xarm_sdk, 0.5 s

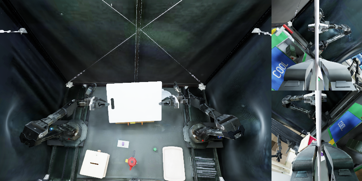R 164 -164 264, -7 100 -4, 67 2 -74, 6. L 150 186 264, 5 -100 -2, -67 -5 74, 6. Camera -219 17 1239, 44 -1 -90, 1 -100 2
right.set_servo_cartesian([163.5, -164.0, 264.3, -92.8, -41.9, 5.6])
right.set_gripper_position(78)
left.set_servo_cartesian([150.2, 186.1, 264.1, 91.8, -42.1, 1.6])
left.set_gripper_position(82)

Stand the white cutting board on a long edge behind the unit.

right.set_servo_cartesian([241.2, -159.7, 317.8, -93.3, -67.3, 6.0])
right.set_gripper_position(0)
left.set_servo_cartesian([228.5, 187.5, 320.8, 90.5, -67.4, 3.2])
left.set_gripper_position(0)
